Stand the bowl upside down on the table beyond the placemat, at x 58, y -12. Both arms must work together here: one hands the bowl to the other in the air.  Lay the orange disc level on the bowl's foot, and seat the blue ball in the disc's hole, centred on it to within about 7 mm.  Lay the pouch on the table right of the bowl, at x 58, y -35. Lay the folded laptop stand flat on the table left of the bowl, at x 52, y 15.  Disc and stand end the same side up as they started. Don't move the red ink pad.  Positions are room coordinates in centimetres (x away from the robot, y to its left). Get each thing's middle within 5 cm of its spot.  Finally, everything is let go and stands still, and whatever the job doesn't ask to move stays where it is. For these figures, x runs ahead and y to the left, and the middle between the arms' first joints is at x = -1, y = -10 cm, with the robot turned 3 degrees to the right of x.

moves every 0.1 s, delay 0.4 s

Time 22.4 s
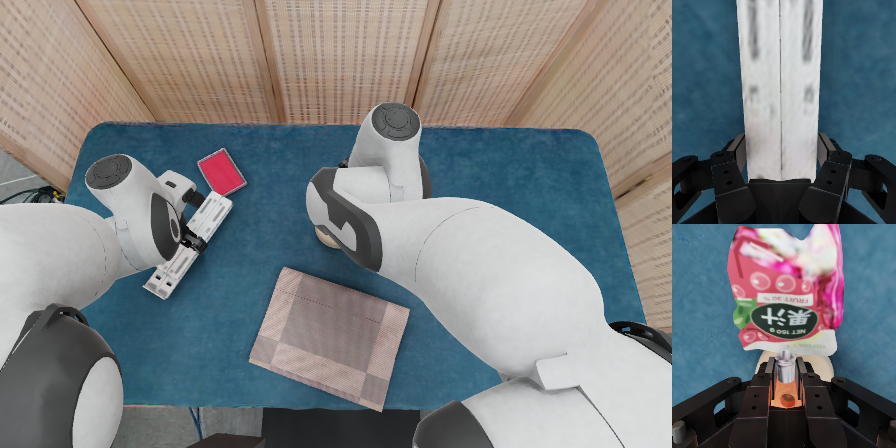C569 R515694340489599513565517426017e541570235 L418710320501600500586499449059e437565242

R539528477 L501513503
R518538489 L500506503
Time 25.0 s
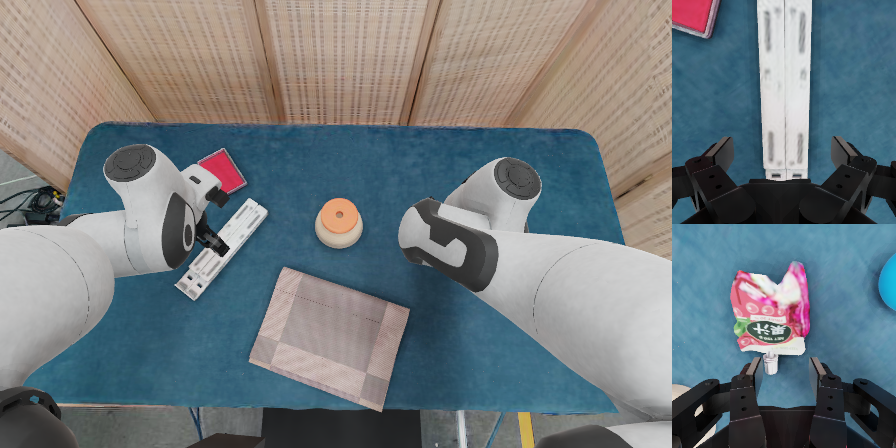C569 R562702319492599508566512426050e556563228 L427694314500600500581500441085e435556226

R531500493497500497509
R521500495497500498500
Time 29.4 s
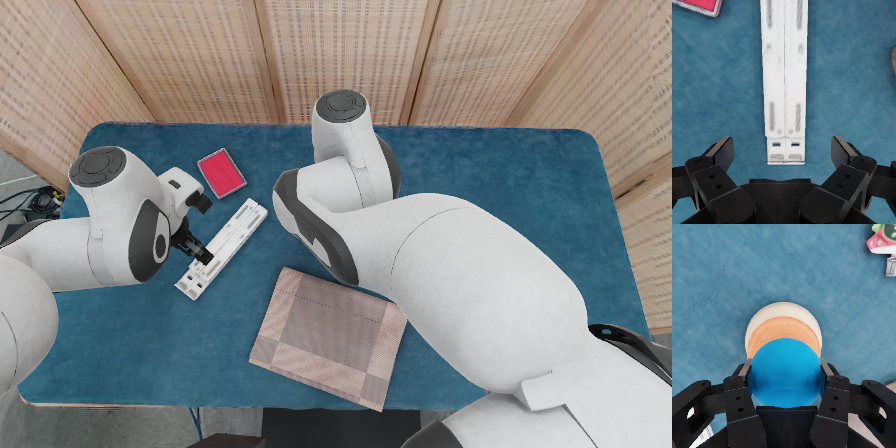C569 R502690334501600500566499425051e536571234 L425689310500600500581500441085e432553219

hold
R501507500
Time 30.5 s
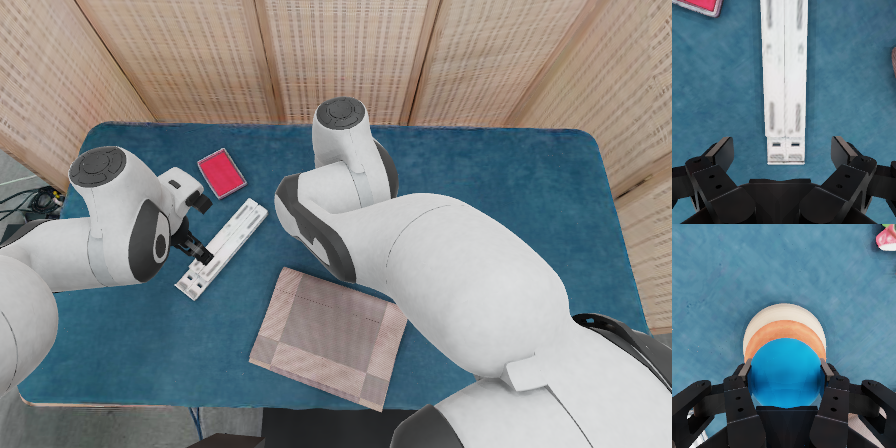C569 R503695334501600499566499425051e536573236 L425689310500600500581500441085e432553219

R499499499500500500518
R500500500500500500510
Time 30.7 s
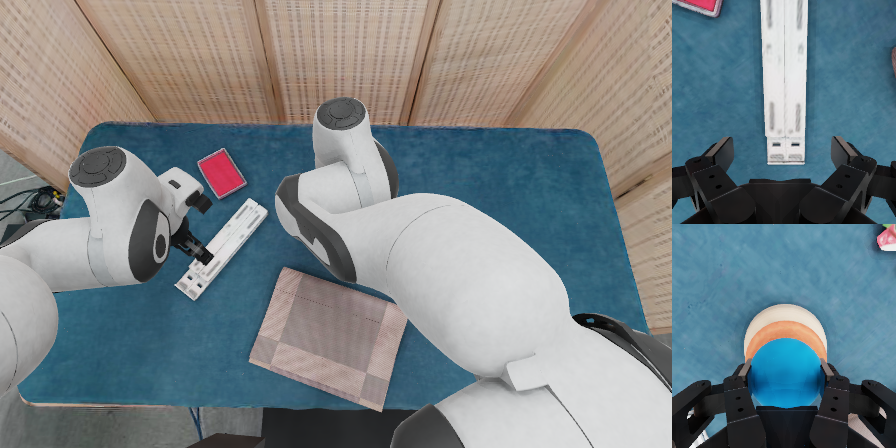C569 R503695334500600500566500425058e536573236 L425689310500600500581500441085e432553219

hold
hold
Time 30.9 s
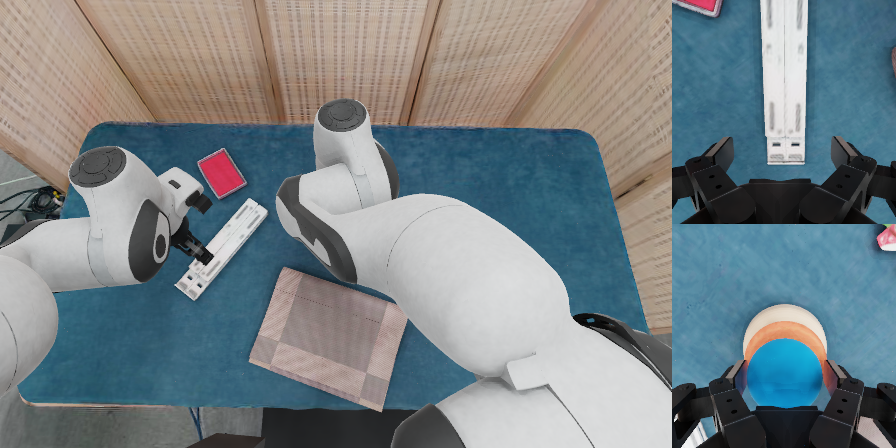C569 R503695334500600500566500425076e536573237 L425689310500600500581500441085e432553219

hold
R500491500
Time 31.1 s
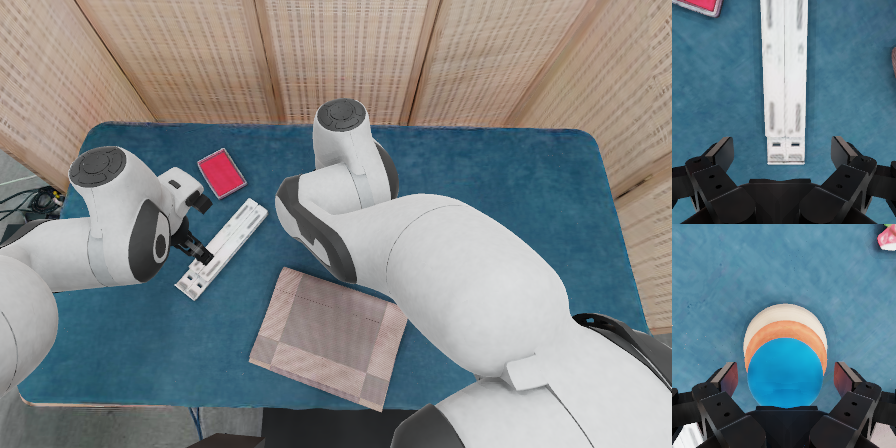C569 R503695334500600500566500425085e536573236 L425689310500600500581500441085e432553219

R500482500
R500466499
R500459498
R500466498
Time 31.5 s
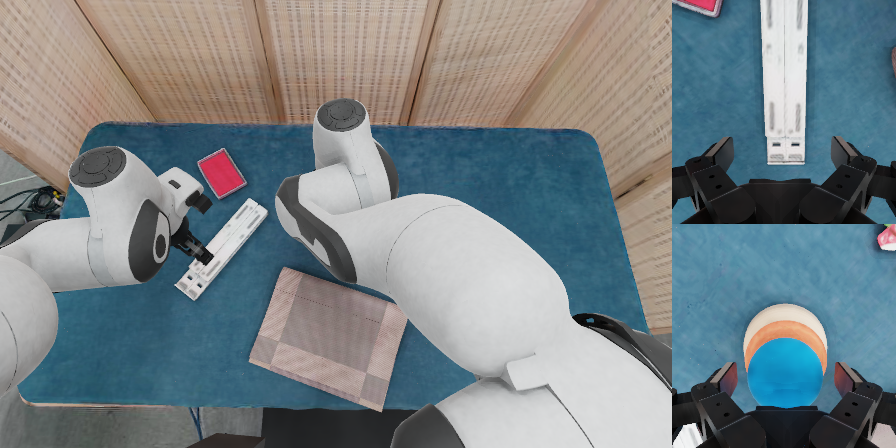C569 R503695334500600500566500425085e536573236 L425689310500600500581500441085e432553219

R500478498
R500494499
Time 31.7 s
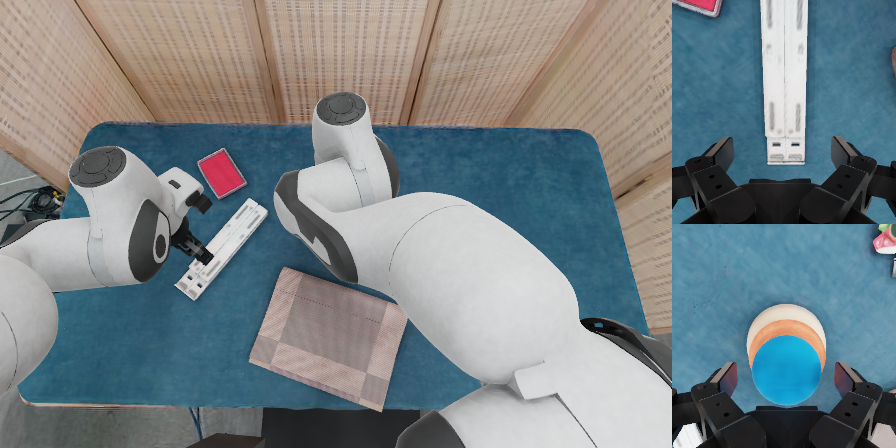C569 R503688334500600500566500425085e537570234 L425689310500600500581500441085e432553219

hold
hold
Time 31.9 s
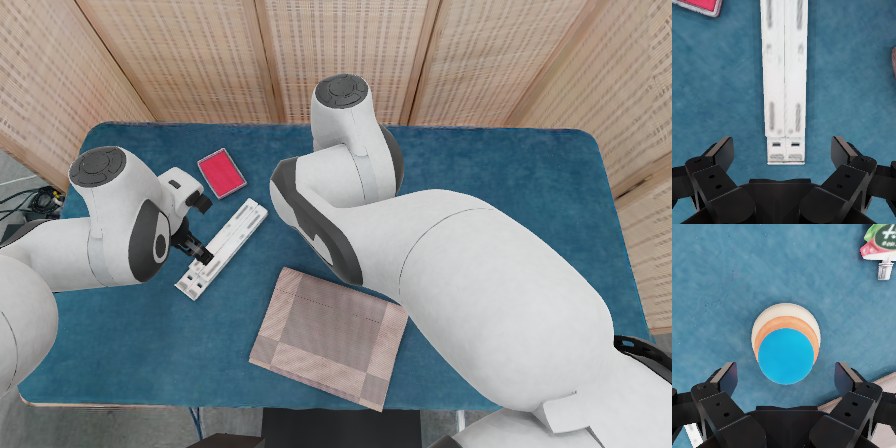C569 R503681334500600500566500425085e537568232 L425689310500600500581500441085e432553219

hold
hold
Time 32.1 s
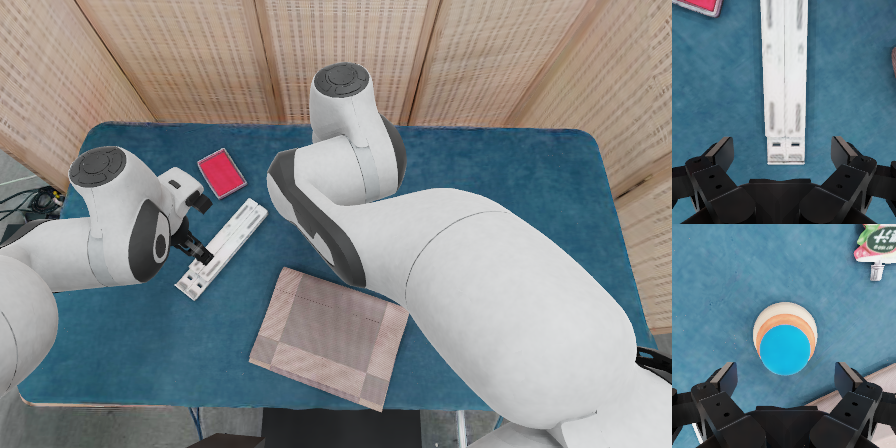C569 R503678334500600500566500425085e538567230 L425689310500600500581500441085e432553219

hold
hold
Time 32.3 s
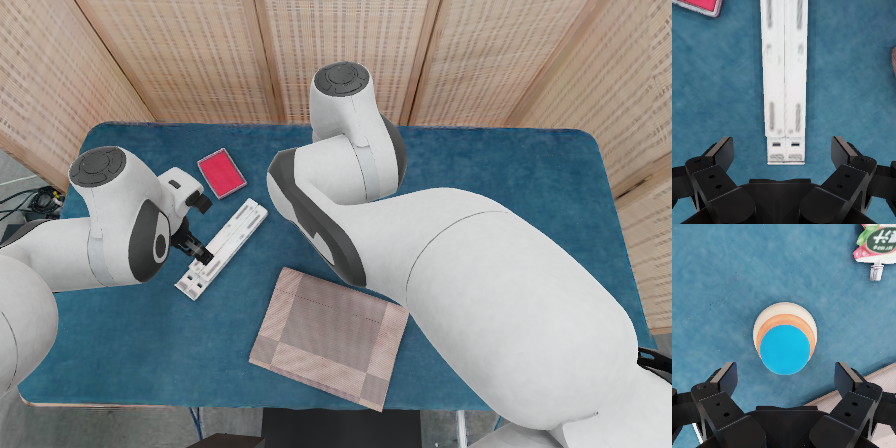C569 R503678334500600500566500425085e538567230 L425689310500600500581500441085e432553219

hold
hold
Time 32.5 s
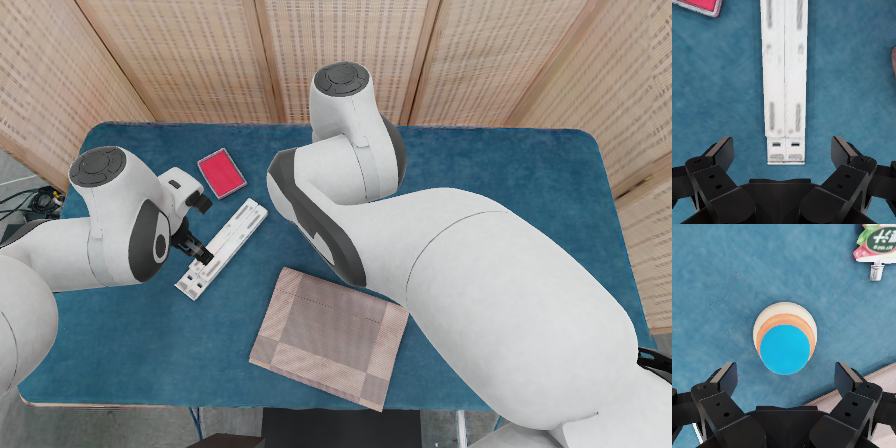C569 R503678334500600500566500425085e538567230 L425689310500600500581500441085e432553219

hold
hold
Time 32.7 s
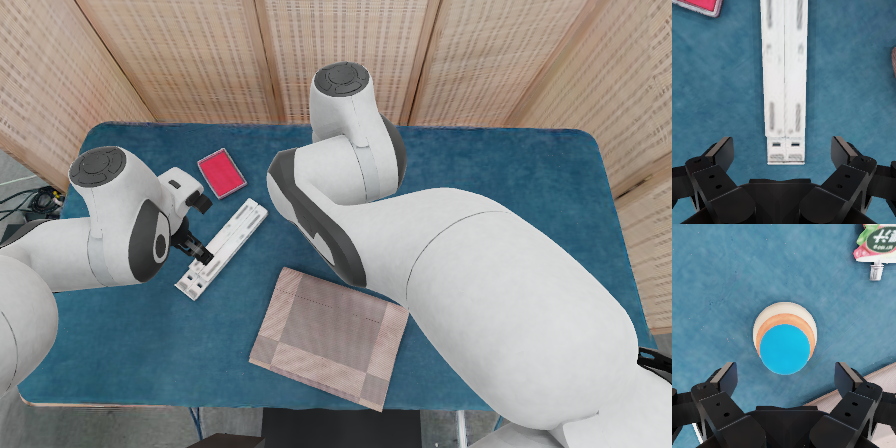C569 R503678334500600500566500425085e538567230 L425689310500600500581500441085e432553219

hold
hold
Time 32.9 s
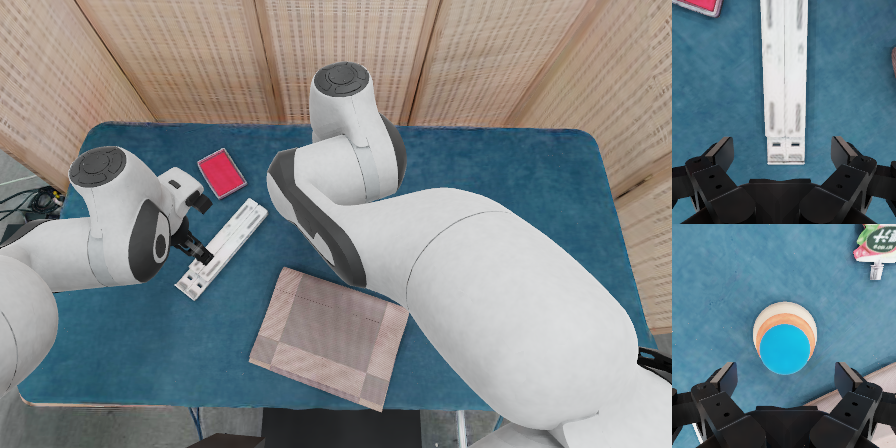C569 R503678334500600500566500425085e538567230 L425689310500600500581500441085e432553219

hold
hold
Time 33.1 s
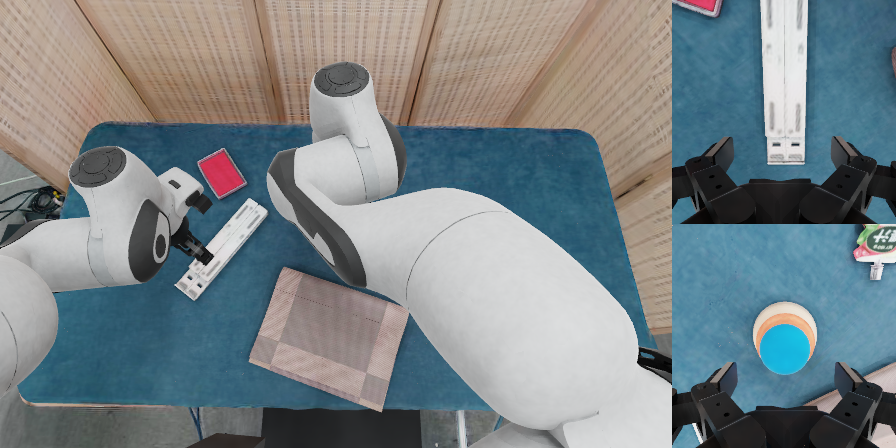C569 R503678334500600500566500425085e538567230 L425689310500600500581500441085e432553219

done
